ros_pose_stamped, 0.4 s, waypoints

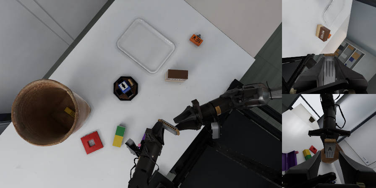R 191 2 270, 46 89 -1, 59 -30 75, 44. L 237 54 255, 21 -84 -50, 58 -31 76, 26. Camera 335 44 938, 5 -6 -100, -77 -64 0
right_pose: {position: {x: 0.1907, y: 0.0024, z: 0.2696}, orientation: {x: -0.399, y: -0.586, z: -0.700, w: 0.087}}
right_gripper: {position: 0.0437}
left_pose: {position: {x: 0.2373, y: 0.0537, z: 0.2551}, orientation: {x: 0.806, y: 0.318, z: -0.063, w: 0.495}}
left_gripper: {position: 0.0256}

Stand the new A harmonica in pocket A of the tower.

right_pose: {position: {x: 0.2000, y: 0.0219, z: 0.2717}, orientation: {x: -0.396, y: -0.584, z: -0.704, w: 0.087}}
left_pose: {position: {x: 0.2374, y: 0.0537, z: 0.2550}, orientation: {x: 0.806, y: 0.319, z: -0.064, w: 0.495}}
left_gripper: {position: 0.0000}
